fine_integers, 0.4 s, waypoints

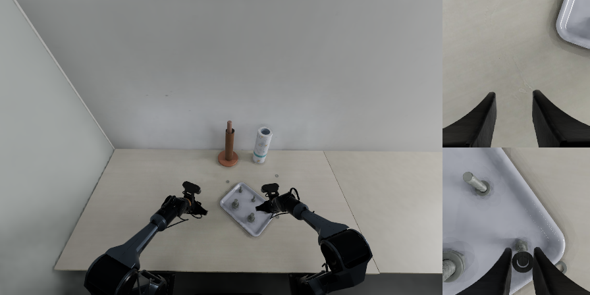R 317 -192 75, 33 6 -94, 17 -99 0, 19. L 299 165 135, 41 -18 -89, -40 -92 0, 32. Camera -61 43 952, 66 0 -75, 0 -100 0
31651,-19207,7522,-30563,-2531,-5191,1858,29858,16503,13523,29079,-6039,6900,3196

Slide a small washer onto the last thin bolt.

31676,-19213,6312,-30643,-2604,-5077,1522,29862,16531,13518,29091,-6047,6885,3266
